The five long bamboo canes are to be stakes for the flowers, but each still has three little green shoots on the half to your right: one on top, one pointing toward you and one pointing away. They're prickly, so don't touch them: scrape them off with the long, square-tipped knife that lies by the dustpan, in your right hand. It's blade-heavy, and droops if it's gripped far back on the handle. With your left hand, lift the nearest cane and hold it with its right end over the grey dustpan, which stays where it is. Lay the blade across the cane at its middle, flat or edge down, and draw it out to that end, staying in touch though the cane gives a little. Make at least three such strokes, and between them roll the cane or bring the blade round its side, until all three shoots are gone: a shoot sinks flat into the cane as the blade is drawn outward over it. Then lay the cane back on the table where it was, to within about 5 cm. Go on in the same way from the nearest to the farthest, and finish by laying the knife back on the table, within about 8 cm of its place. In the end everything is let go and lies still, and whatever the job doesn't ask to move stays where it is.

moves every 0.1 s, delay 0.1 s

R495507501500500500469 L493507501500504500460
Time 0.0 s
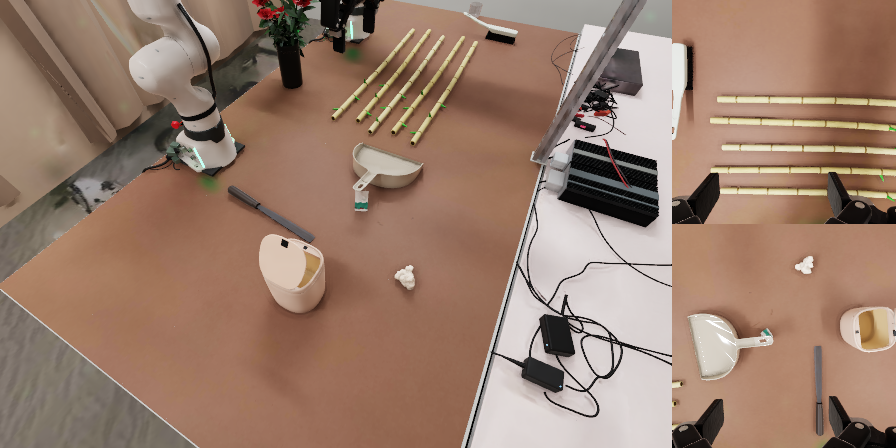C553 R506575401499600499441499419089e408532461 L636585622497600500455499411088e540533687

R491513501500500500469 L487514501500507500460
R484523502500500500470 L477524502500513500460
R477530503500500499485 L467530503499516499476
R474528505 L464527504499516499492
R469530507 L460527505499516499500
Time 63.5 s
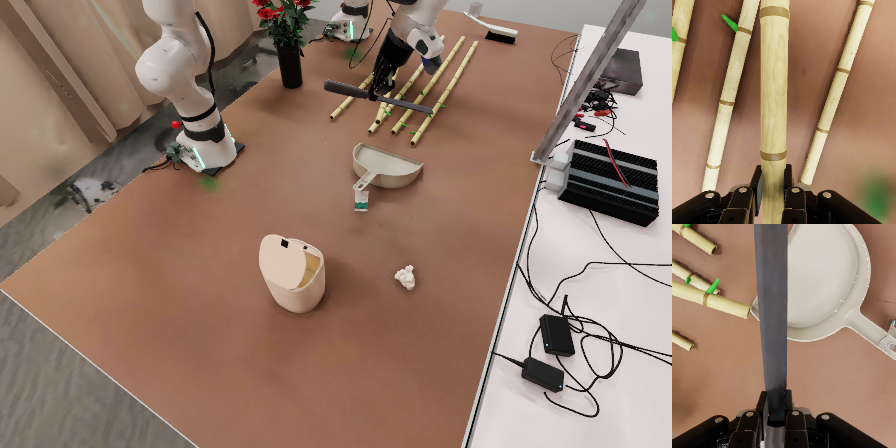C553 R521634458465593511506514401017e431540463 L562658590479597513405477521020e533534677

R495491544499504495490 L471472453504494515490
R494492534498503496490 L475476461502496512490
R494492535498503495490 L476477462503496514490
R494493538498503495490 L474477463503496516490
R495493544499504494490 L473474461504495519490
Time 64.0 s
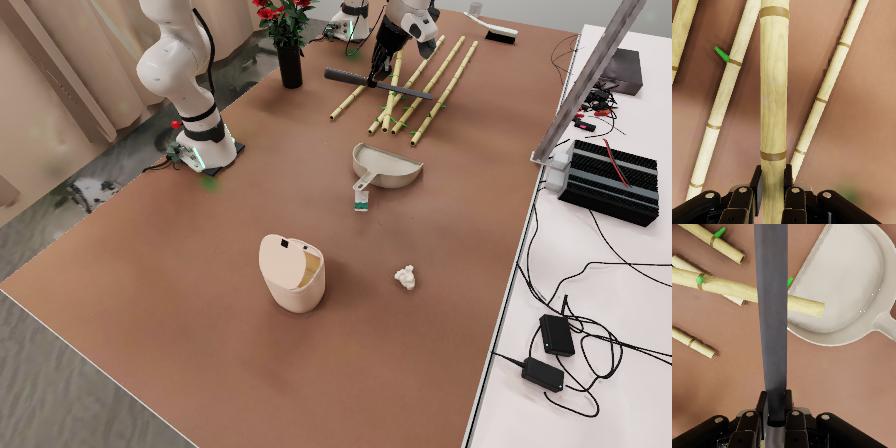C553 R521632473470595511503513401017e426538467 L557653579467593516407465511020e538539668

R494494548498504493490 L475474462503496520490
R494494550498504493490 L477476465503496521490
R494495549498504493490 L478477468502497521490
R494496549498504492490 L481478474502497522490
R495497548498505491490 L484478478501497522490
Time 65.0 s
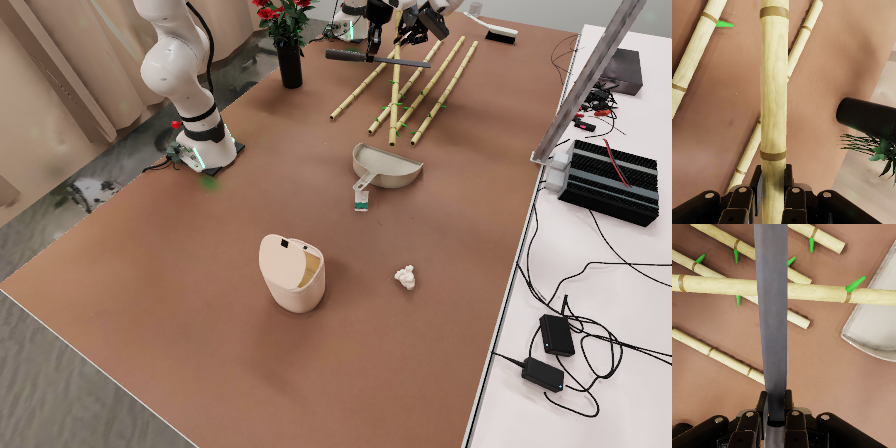C553 R522633510489599511496511401017e417534475 L551649568432571519427432495020e553553654

R495502546498505490490 L486475483498499524490
R495502545497505489490 L487474482497499524490
R496502544497505489490 L488474483497499523490
R496503543496505489490 L488473483497499523490
R497503541495504488490 L489472483497499522490
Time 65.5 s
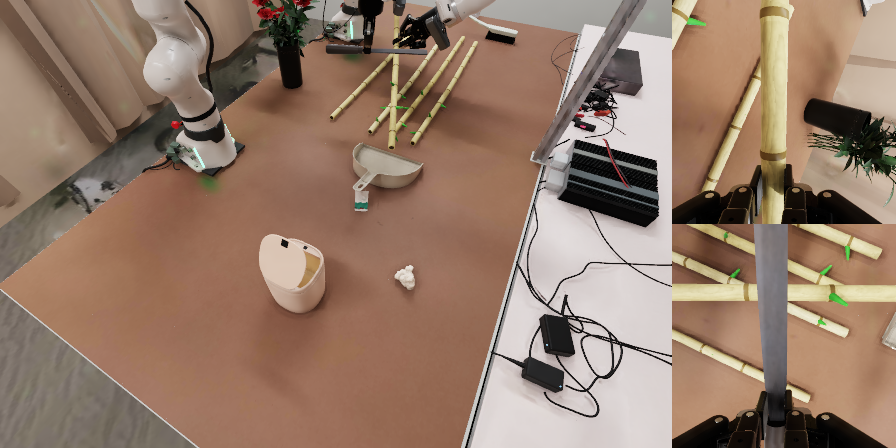C553 R521636530501599512490512401017e415533478 L549649566418555518443418490020e560561650

R498500526495503491490 L490473485496499518490
R499502523496502492490 L491473486496499515490
R502504519497502493490 L491472487496499513490
R504505519497501493490 L491470488496500512490
R504507519497501494490 L491470488495500511490
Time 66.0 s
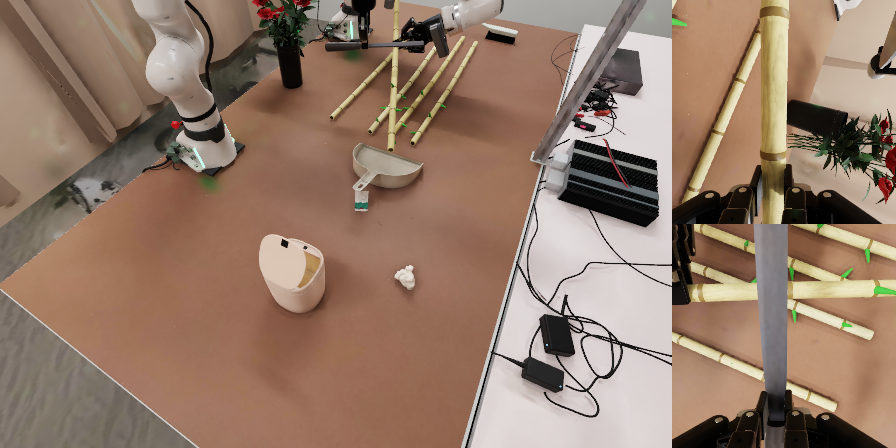C553 R520638540509599509488510401017e414534481 L548649565412545518453413487020e564566648

R504507519497501495490 L492471488495500511490
R505505514497500496490 L492472489495500510490
R506505511498500497490 L493472490495500509490
R507504509498500497490 L493472490495500509490
R508504509498499497490 L495477492496500507490
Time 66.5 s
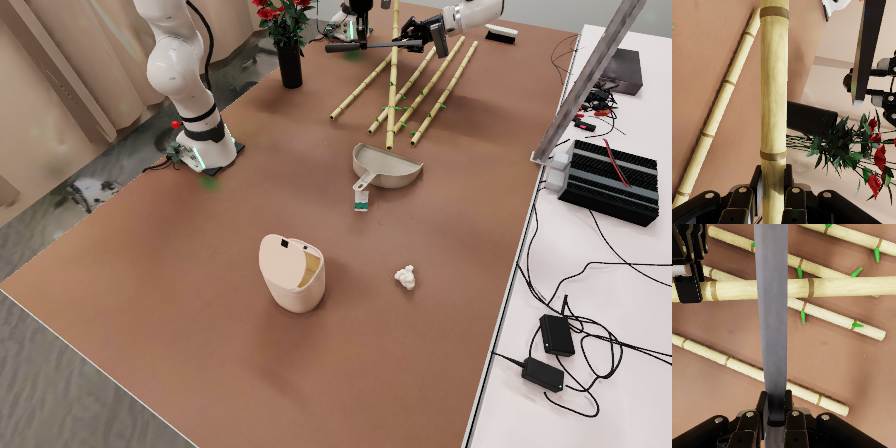C553 R520640545511599508486510401017e416534482 L547645563410540517458410489020e565568648

R508505511498499497490 L497486495497500504490
R507505512498499498490 L499494497
R508504512
R508501511 L499502500
R509499509499499497490 L499502501
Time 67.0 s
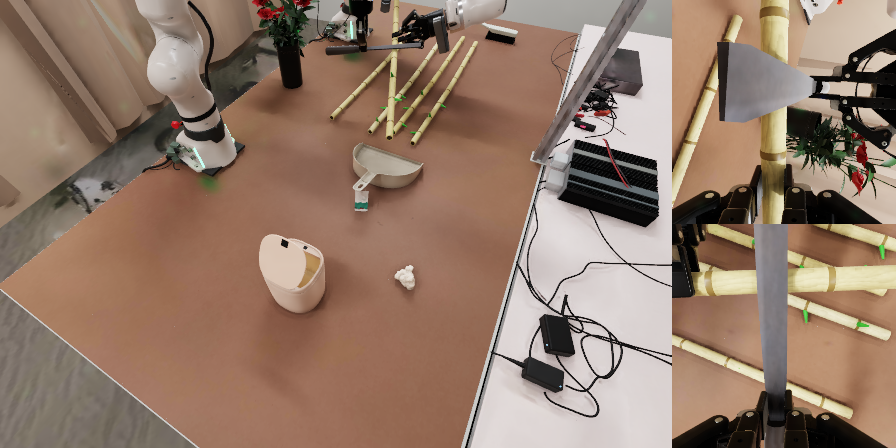C553 R520643546511599508487509401017e418535482 L547641561408537516461408491020e566568648

R509497508499499497490
R508496507498499497490
R507496506498499497490
R507496506498500498490
R506497506
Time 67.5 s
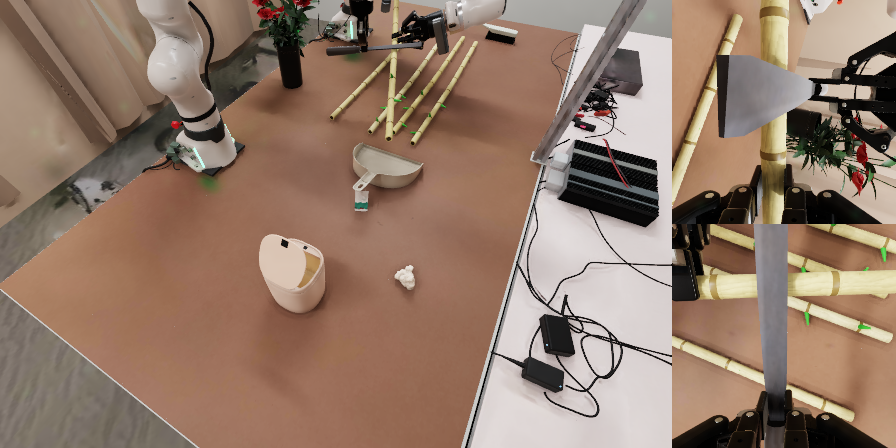C553 R521643547512599507487509401017e418535482 L546642561408537516462408491020e566569648

R505498505
R503500502
hold
R499500498
R498499497
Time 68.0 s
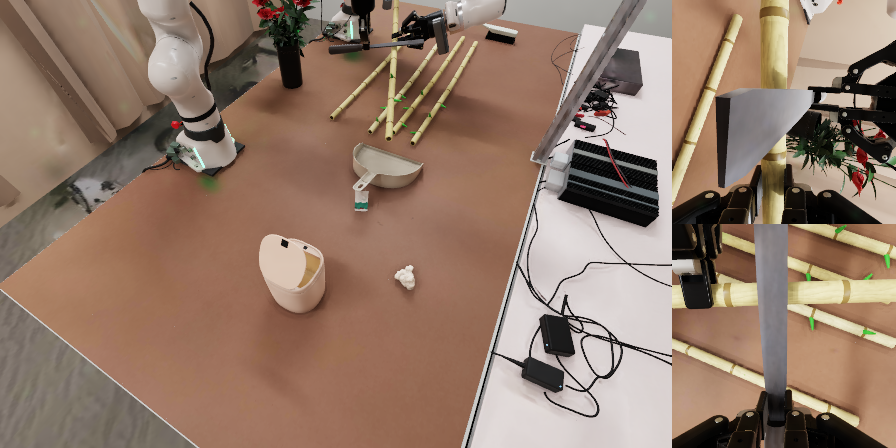C553 R522643549513599507487509401017e420536483 L546642561408537516462408491020e566568648

R498499497
R499499498
R499499498
R499499498
R499499498
R499499498
R499499498
R499499498
R499499499
R499499499
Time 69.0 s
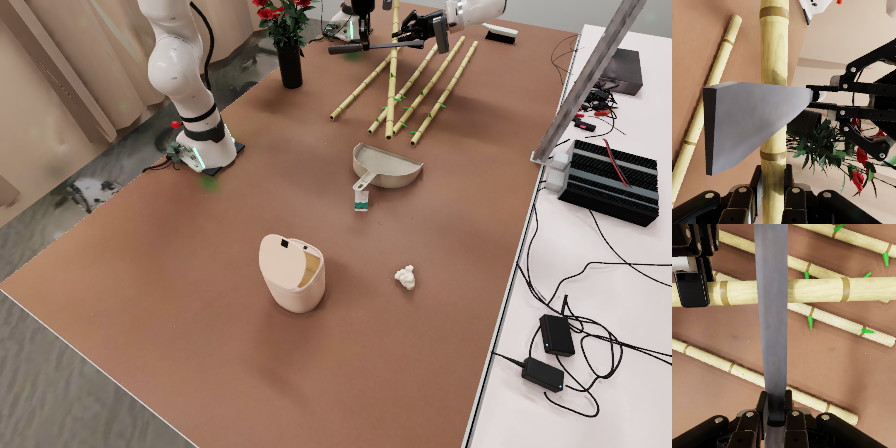C553 R522643548512599507487508401017e420536482 L546641562408537516461408491020e566568648

R500504495
R500509490500499500490
R498511476499499500490
R495513464498499500490
R493512454497498500490
R490511447497498499490
R489509456
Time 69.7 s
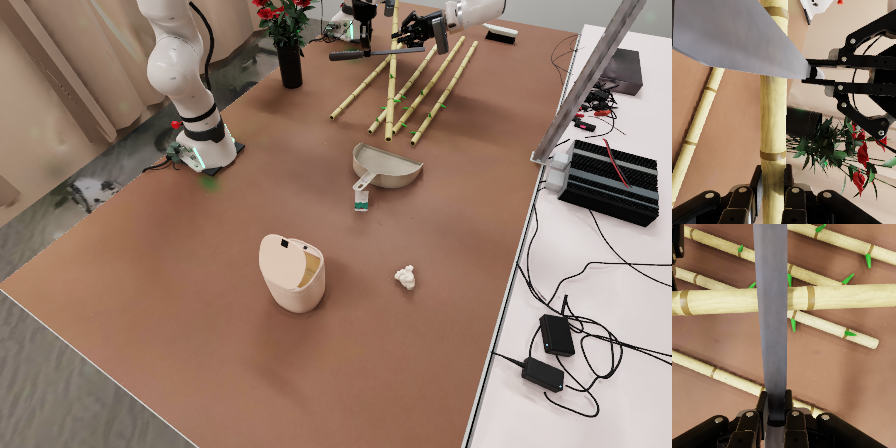C553 R523646537511599503486505401017e418535481 L546642562408537515461408491020e566568648

R488508457498498499490
R487508457
R488507465499498499490
R488508462499499499490
R488508460499499500490
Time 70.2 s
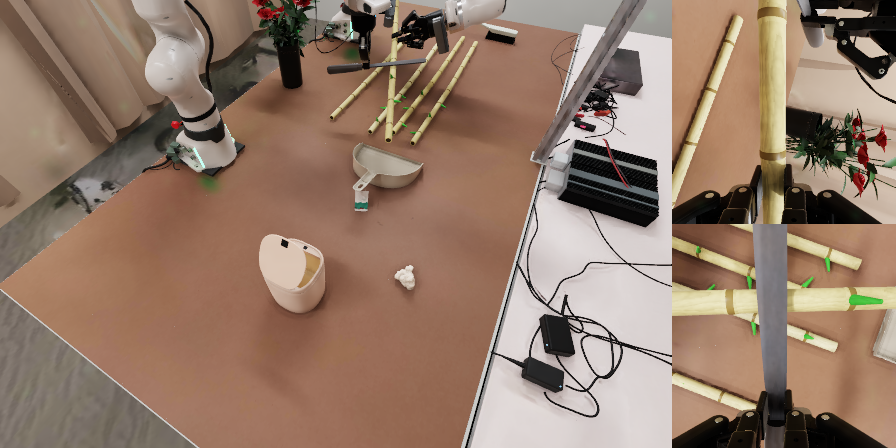C553 R521648522511599499485501401017e414533479 L546641561409538515461408491020e566568648

R489507466
R489508462499498499490
R489509459
R489508466
R489508462500498499490
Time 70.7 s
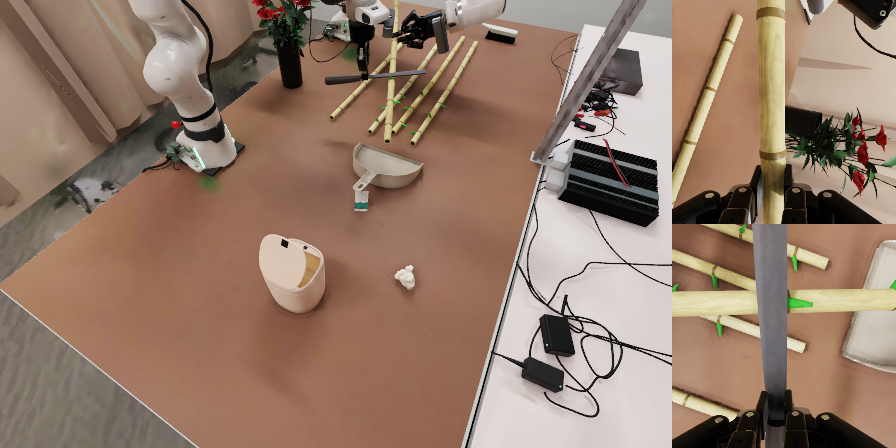C553 R519650509511599497485498401017e411532477 L546641562409537516461408491020e566568648

R488508460
R489507466
R489508463
R489508462
R489507469
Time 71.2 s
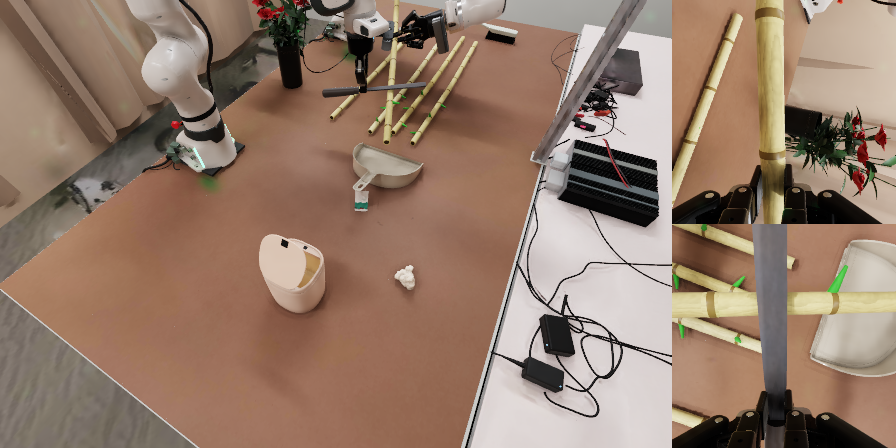C553 R517653493510599495485496401017e408531475 L546641562408537516461408491020e566568648

R489508466502498499490
R488509464502498498490
R489508470502498498490
R489509466503499498490
R489509464503499499490
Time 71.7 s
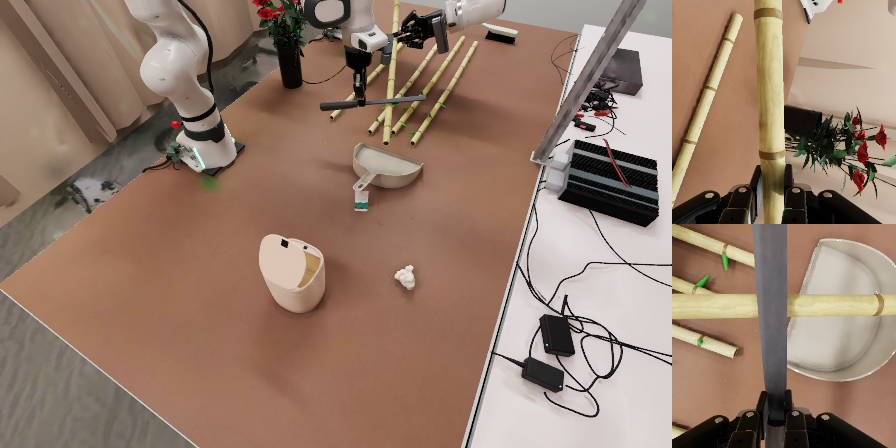C553 R516656480510599494486496401017e407531473 L546641562409537516461408491020e566568648

R490508470503499499490
R490509467502499498490
R490510465502498498490
R491510472502498498490
R491511468502498498490
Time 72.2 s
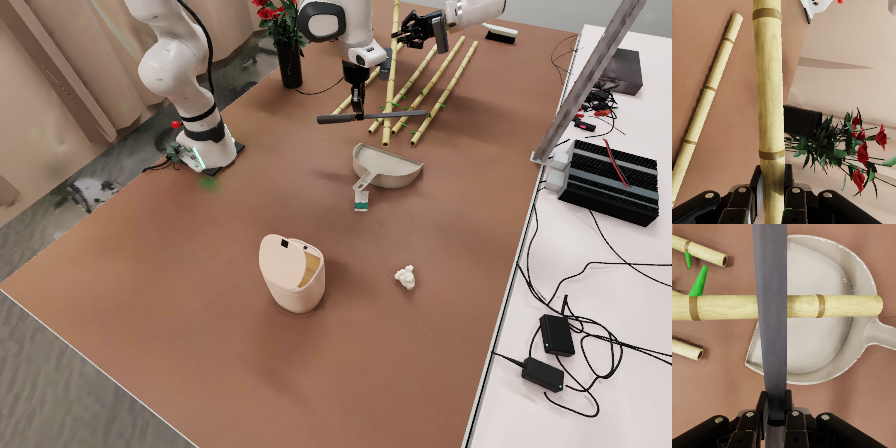C553 R514659465510599494485496401017e407531471 L546641562409537516461408491020e566568648

R491513466503498498490
R493512472503498498490
R493515468503499498490
R494517466502499498490
R496517472
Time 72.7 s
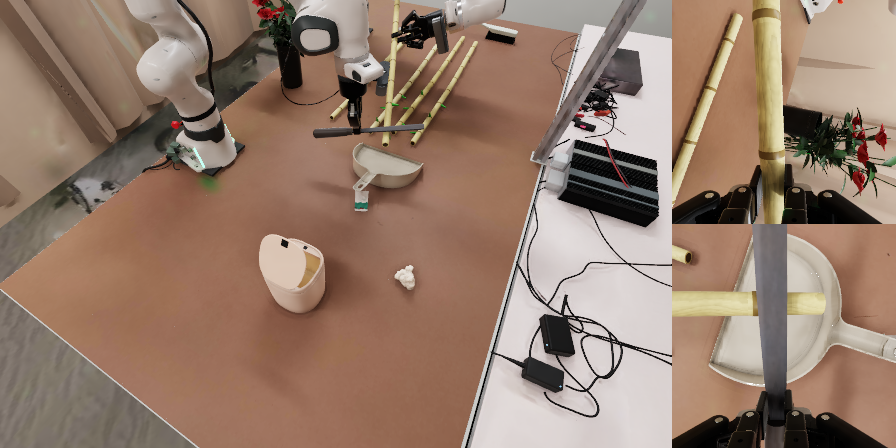C553 R511661452510599494485496401017e407531469 L546641562409537516461408491021e566568648

R496519469502498499490
R496520466502498499490
R497519469502498499490
R497519465503499499490
R497519463503499499490
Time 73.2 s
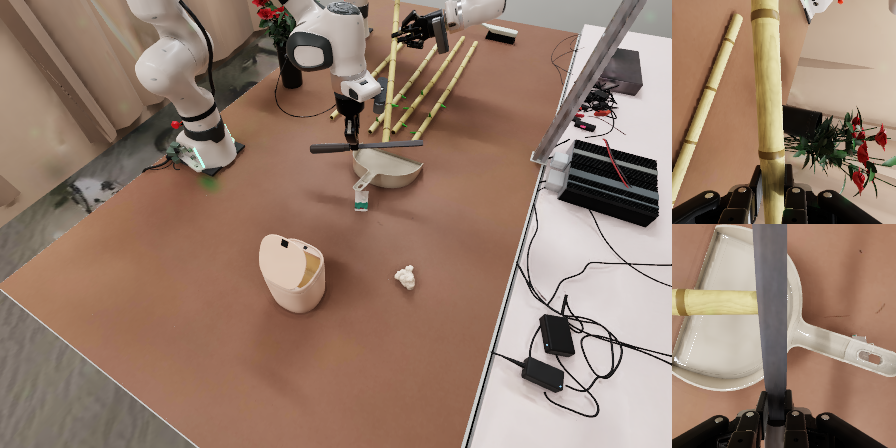C553 R509665439510599494486496401017e409532466 L546641562409537516461408491021e566568648

R499517463502499499490
R504498472503498501490 L500500499
R509480482504497502490 L500499499499500498490
R512467491505496504490
R514457498506496504490 L500498500499500496490
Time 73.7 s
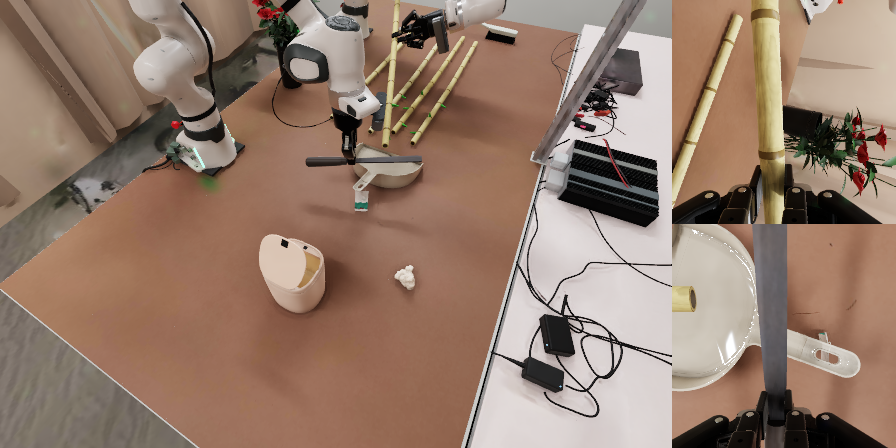C553 R508664427507600496486497401017e411532464 L546641561409538516461408491021e565568648

R512452502506496504490 L500498500498500495490
R510450504506496504490 L500498501498500493490
R507462505506496503490 L500499502498500493490
R507462506506496503490 L500500504498500492490
R507462506506496504490 L500501506498500491490
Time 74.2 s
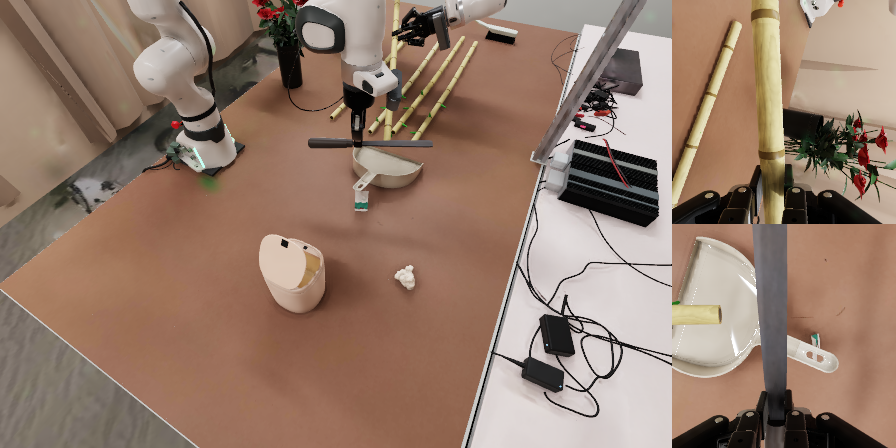C553 R511647427500600499489499401017e409532464 L546639560410541514458410494021e564566649

R509458506507496505490 L501502508498500490490
R509466506506496503490 L501503509498500491490
R512464510507496503490 L501503509498501490490
R512464515508495504490 L501503509498501489490
R513461518508495506490 L501502509498500488490
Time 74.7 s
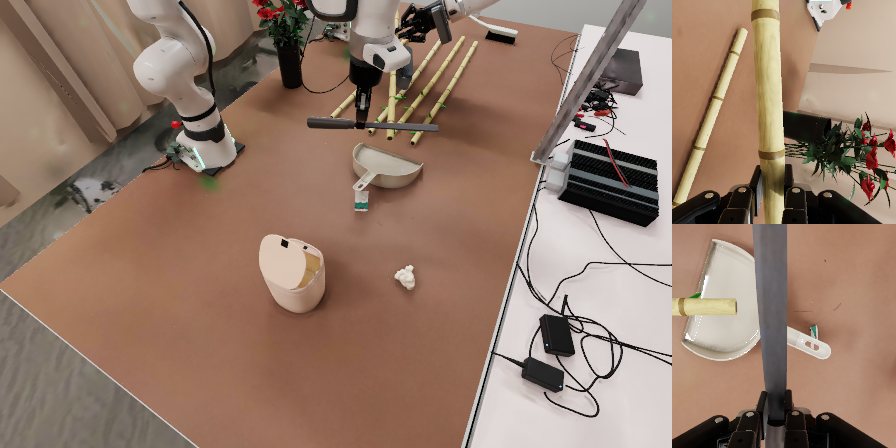C553 R512632427493600503491502400017e409532464 L546637559413548513451413496021e561561651

R515470516507495504490 L500503509498500490490
R518479526508495505490 L501502510498500490490
R519488537509495506490 L502503510498500490490
R519492547509494507490 L503503510498500489490
R519497539508496505490 L502504509499501491490
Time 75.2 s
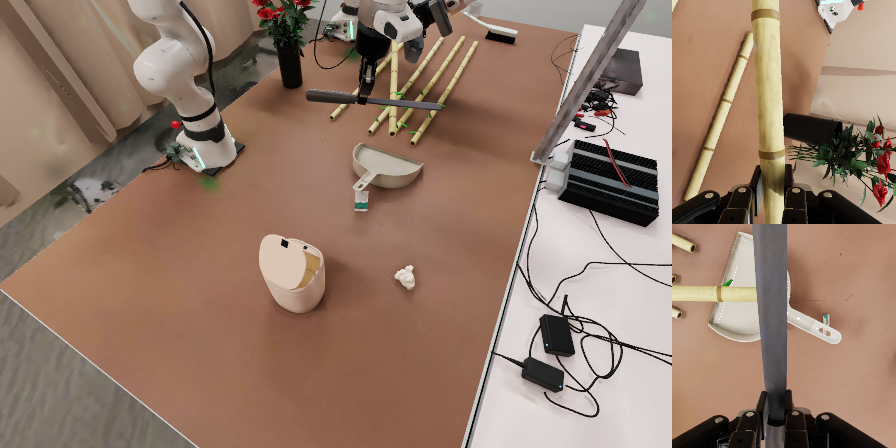C553 R513620435485599507495507400017e411532465 L546636559418556511444417499021e558557653

R518499541507497505490 L502504510499501491490
R516501544507498506490 L502505509499501492490
R515502550508498507490 L503505508499500492490
R515503543507498505490 L503505508499500493490
R516503545507498505490 L503505509499500493490
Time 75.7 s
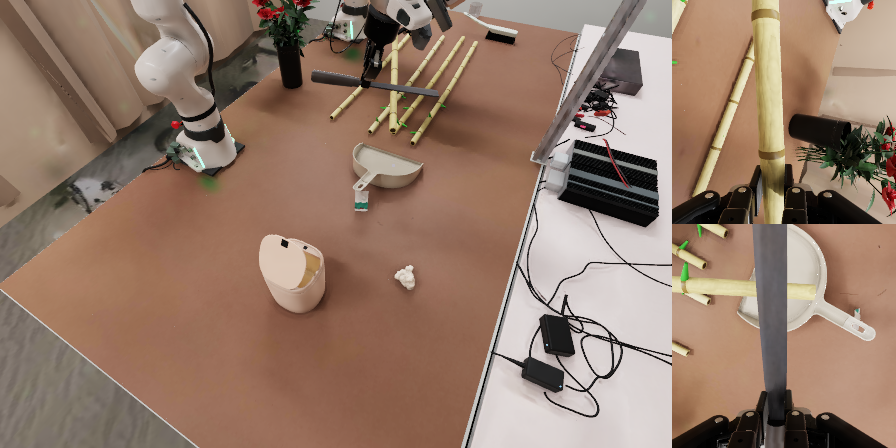C553 R515618450477597510499510401017e416534465 L546635559421560510440420500021e556553655

R515502547508498506490 L503506509499500493490
R514501552508498507490 L503506509499500493490
R514502544508498505490 L503506509500500494490
R515502545507498506490 L503506508500501495490
R515502548508498506490 L503506508500501495490
